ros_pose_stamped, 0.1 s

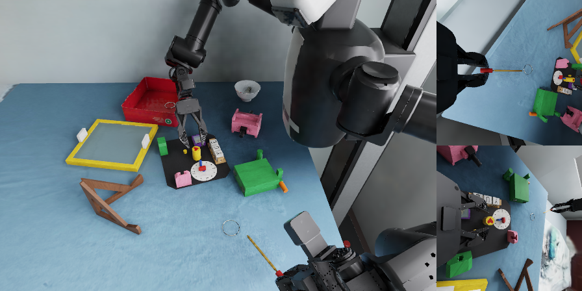R 390 -13 56, -20 64 -74, 96 29 0, 44. L 158 451 59, 25 -39 -88, -84 -54 0, 14. Camera 315 703 724, -1 -73 -68, -100 1 0
right_pose: {position: {x: 0.3897, y: -0.0132, z: 0.0558}, orientation: {x: -0.556, y: -0.749, z: -0.212, w: 0.291}}
right_gripper: {position: 0.0437}
left_pose: {position: {x: 0.1583, y: 0.4513, z: 0.0593}, orientation: {x: 0.852, y: -0.465, z: 0.211, w: 0.115}}
left_gripper: {position: 0.0138}

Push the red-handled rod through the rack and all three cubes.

right_pose: {position: {x: 0.3896, y: -0.0077, z: 0.0504}, orientation: {x: -0.557, y: -0.748, z: -0.212, w: 0.290}}
right_gripper: {position: 0.0440}
left_pose: {position: {x: 0.1582, y: 0.4515, z: 0.0592}, orientation: {x: 0.852, y: -0.465, z: 0.212, w: 0.115}}
left_gripper: {position: 0.0000}
